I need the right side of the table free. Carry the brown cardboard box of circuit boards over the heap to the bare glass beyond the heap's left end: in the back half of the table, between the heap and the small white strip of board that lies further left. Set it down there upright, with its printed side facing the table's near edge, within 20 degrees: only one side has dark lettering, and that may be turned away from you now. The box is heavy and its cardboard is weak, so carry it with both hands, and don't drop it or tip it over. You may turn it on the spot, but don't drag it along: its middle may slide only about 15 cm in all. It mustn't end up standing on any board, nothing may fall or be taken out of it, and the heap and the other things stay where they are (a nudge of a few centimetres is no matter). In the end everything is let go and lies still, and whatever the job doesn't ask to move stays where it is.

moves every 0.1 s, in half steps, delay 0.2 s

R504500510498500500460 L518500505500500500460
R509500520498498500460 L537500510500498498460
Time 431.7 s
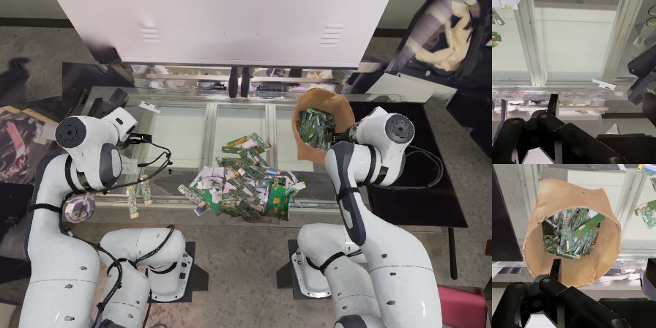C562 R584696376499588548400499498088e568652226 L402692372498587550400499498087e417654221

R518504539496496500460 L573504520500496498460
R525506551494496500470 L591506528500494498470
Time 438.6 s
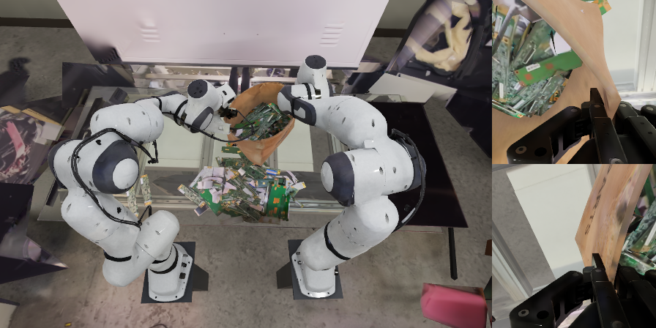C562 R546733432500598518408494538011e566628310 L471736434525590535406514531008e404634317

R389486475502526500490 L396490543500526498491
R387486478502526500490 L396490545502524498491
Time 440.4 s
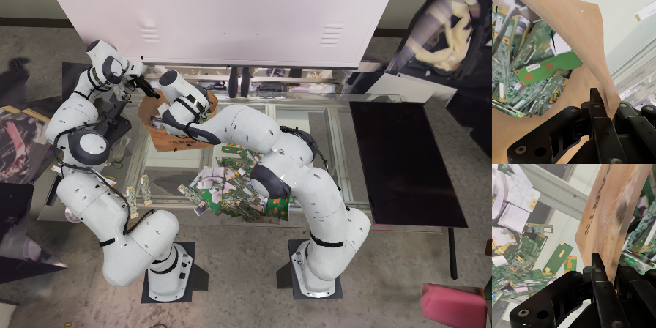C562 R444744420513598512457494590011e523659332 L389748471543590509451515586008e373680346

R488504499 L494510508
R494498498 L498504506
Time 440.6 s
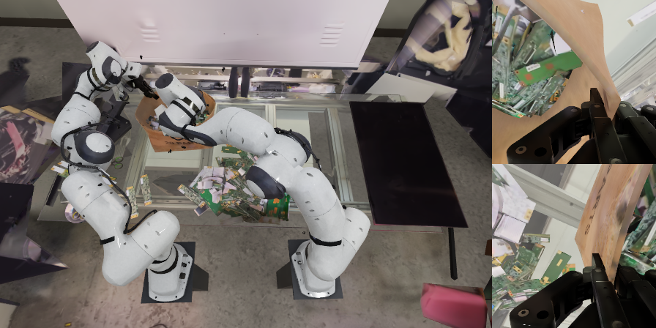C562 R441747420513598512459494591011e521662333 L388751472543590508453515587008e375683348

R496496498 L498500504
R498494498 L500498504
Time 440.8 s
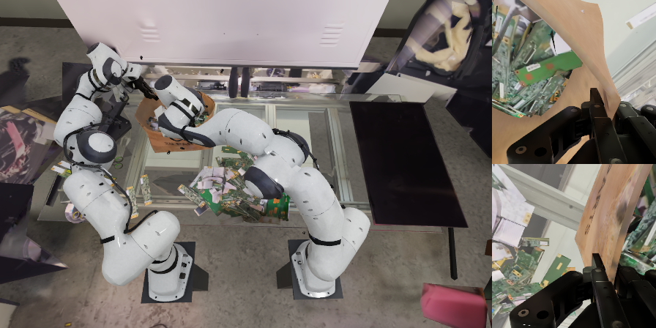C562 R441748420513598512459494591011e520663333 L387752472543590508453515587008e375684348

R498494498 L502498504
R498494496 L502498504
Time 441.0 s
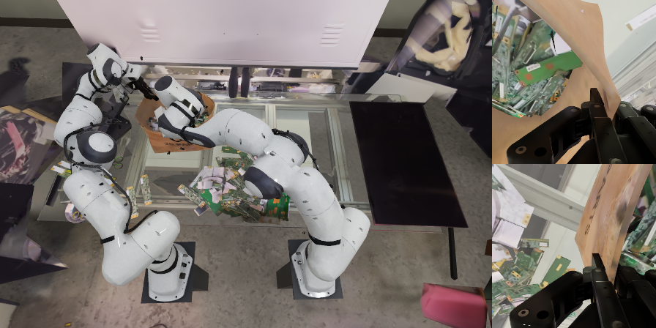C562 R441749420513598512459494591011e520663333 L387753472543590508453515587008e375684348

R498496498 L502502504
R500496498500500498540 L502502504502500500540
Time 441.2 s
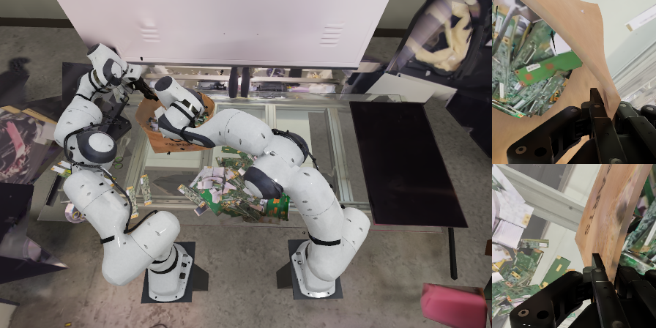C562 R441749420513598512459494591011e520663333 L387753472543590508453515587008e374684348

R500496498500500498540 L502502506502500500540
R500496498500500500540 L504502504502500500540
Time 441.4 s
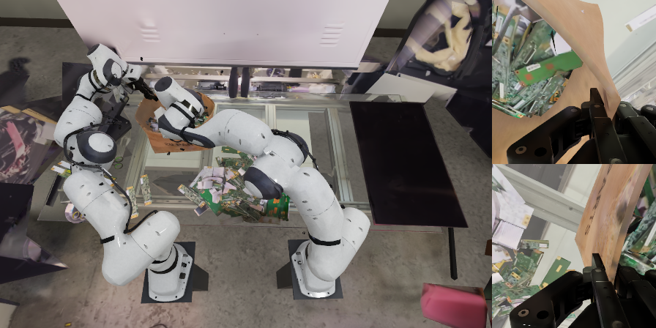C562 R441749420513598512459494591012e520663333 L387753472543590508453515587010e374684348

R500500498502500500535 L502502500500502500536
R500500498502500500524 L502500500500502500527
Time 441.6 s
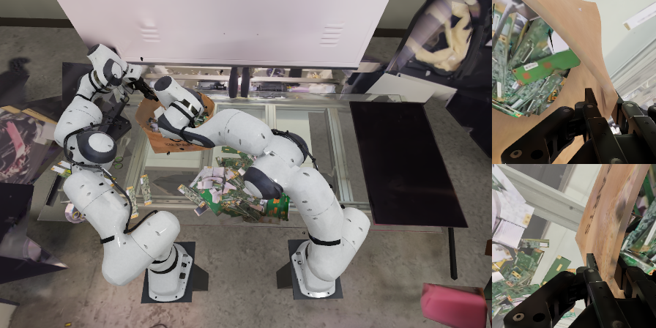C562 R441749420513598512458494591032e520663333 L387753473543590509452514587028e374684348

R502498498500500498515 L500500498500502500517
R502496500500502498505 L502500498498500500509
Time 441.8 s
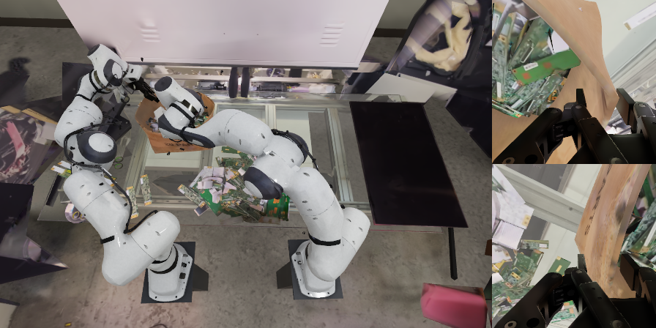C562 R440749420513598512458494591054e520663333 L387753473543590509453514587051e375684348

hold
hold
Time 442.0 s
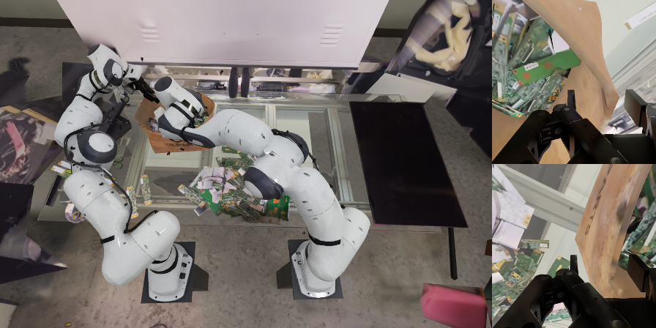C562 R441749420513598512459494591056e520663333 L387753473543590508453515587055e375684349

hold
hold
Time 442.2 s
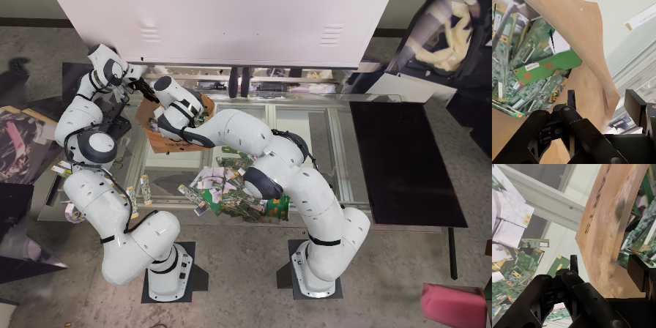C562 R441749420513598512459494591056e520663333 L388753473543590508453515587055e375684349

R498480498500500500532 L494482498500500500531
R496460496500500500532 L488462499500500500531
